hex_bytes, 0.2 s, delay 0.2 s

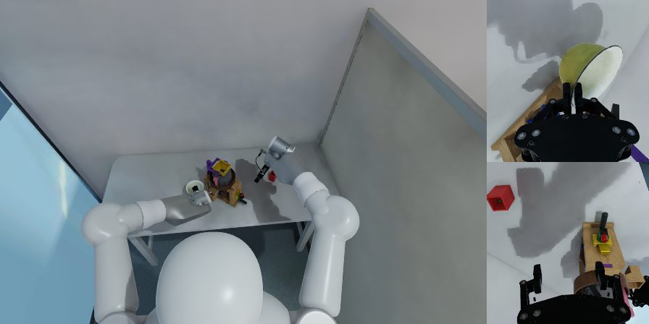R 90 939 683, -22 95 20, -50 7 -86, 68. L -207 1061 654, -17 78 60, -43 -61 67, 4. Camera 1142, 1 78 63, 100 -1 0

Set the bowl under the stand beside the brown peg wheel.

8008008008008008000726FF6B479183174A8E3FFF
